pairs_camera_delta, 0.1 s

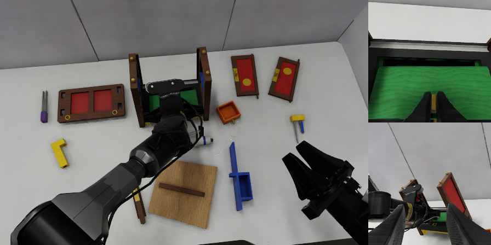R 195 55 472, -62 -73 28, 71 -38 59, 40. L -28 -48 732, -4 -34 94, 99 -14 -1, 5. Camera 760, 1 -37 -93

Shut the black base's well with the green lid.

R: position x=+0 y=+0 z=+0 rotation rx=-0.1 ry=-0.1 rz=+0.0 grip=+1 | L: position x=-5 y=+0 z=+1 rotation rx=-0.4 ry=-0.2 rz=+0.2 grip=-5
